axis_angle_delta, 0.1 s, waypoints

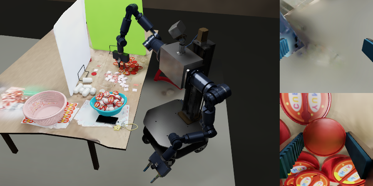R 293 -588 14, 0 0 -100, 54 -84 0, 48. L 567 424 -198, 73 2 -69, 2 -100 -1, 92. Base. Head -52 41. Camera 1003 1107 1266, -36 -67 -66, -88 47 0

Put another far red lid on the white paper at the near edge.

right position: 0.2 1.5 4.1; rotation: 0.06 0.04 1.00 6.2; gripper: 3.8
left position: 0.0 0.0 0.0; rotation: 0.30 -0.17 -0.94 0.2; gripper: 9.2
base: 0.0 0.0 0.0
head: 0.3 -0.1
